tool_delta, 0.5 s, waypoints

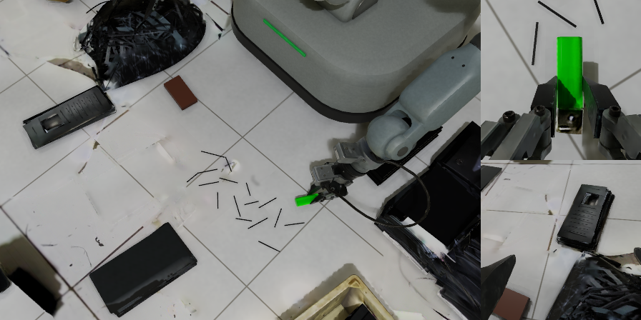R -256 1055 995, -42 58 -70, -85 2 53, 101. L 232 1233 546, -44 89 -11, -24 0 97, 22. Camera 1288, 3 88 47, 100 -4 0

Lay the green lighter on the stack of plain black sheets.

L670474582506500487478
